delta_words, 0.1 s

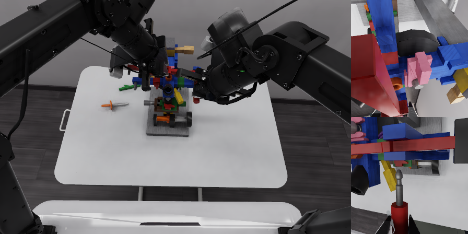R 65 437 300, -37 89 29, 92 39 -3, 14. L -13 429 367, 43 88 18, 1 -21 98, 22. Camera 700, 3 88 48, 100 -3 0

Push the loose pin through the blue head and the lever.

R right 0 tipaway 0 close 14 L right 5 away 3 tipright 1 close 22
